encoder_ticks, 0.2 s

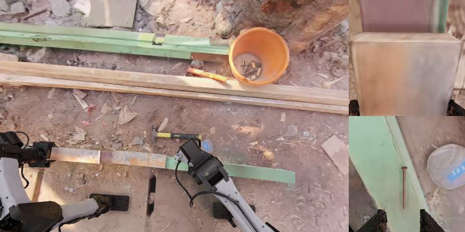R joints 41 98 93 -85 0 -26, 232 -109 181, 0 1 -100, 92 -40 0, 27. L joints 47 103 87 -73 0 -44, 228 556 124, 2 1 -100, 100 0 2, 62. Camera 285 -26 914, 19 4 -98, 6 -100 -3
2513,3162,3108,1084,2051,1748,27,2582,3217,3035,1223,2052,1553,62

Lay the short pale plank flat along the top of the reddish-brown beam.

2513,3162,3108,1084,2051,1748,26,2590,3227,3010,1243,2052,1560,27
